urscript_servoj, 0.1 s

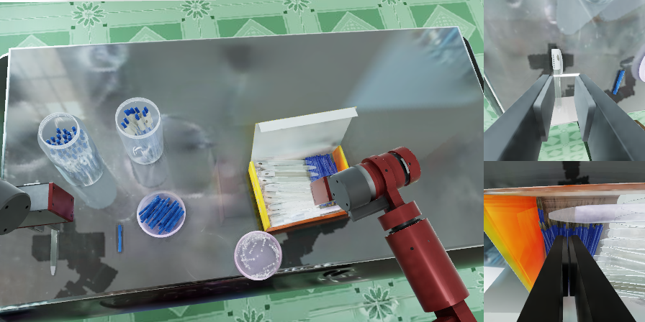R joints 148 -109 85 33 -7 -82 10, 528 -316 34, 17 3 -99, -13 99 0, 1. L joints -126 -98 126 -58 -22 88 -35, 502 248 65, 0 -15 -99, 0 -99 15, 19. Camera 284 1 883, 35 -14 -92, -11 -99 11
servoj([2.5788, -1.8945, 1.4791, 0.5675, -0.1208, -1.4337, 0.1819]) # right
rq_move(252) # right
servoj([-2.2066, -1.7166, 2.2076, -1.0203, -0.3803, 1.5373, -0.6177]) # left
rq_move(191) # left

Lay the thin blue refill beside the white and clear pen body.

servoj([2.5970, -1.9005, 1.4802, 0.6363, -0.1096, -1.5177, 0.1712]) # right
rq_move(255) # right
servoj([-2.1830, -1.7282, 2.1998, -1.0800, -0.3812, 1.5464, -0.6527]) # left
rq_move(207) # left
